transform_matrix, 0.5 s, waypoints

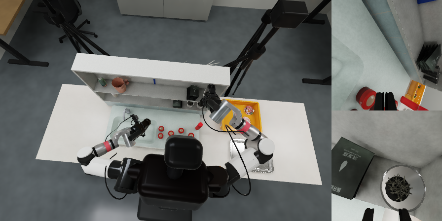R 498 -204 414, 64 8 -76, 23 -97 10, 25. L 352 200 190, 73 -30 -62, 47 -44 77, 0. Camera 66 49 1331, 32 2 -95, 8 -100 1
right matrix: 0.732 0.234 0.640 0.498 0.240 -0.968 0.079 -0.204 0.638 0.096 -0.764 0.414; gripper: 0.025
left matrix: 0.498 0.473 0.727 0.352 0.849 -0.435 -0.298 0.200 0.176 0.766 -0.618 0.190; gripper: 0.000

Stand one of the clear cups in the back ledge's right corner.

right matrix: 0.723 0.250 0.644 0.512 0.261 -0.962 0.081 -0.194 0.640 0.110 -0.761 0.417; gripper: 0.026
left matrix: 0.488 0.463 0.740 0.367 0.850 -0.445 -0.283 0.239 0.199 0.767 -0.611 0.198
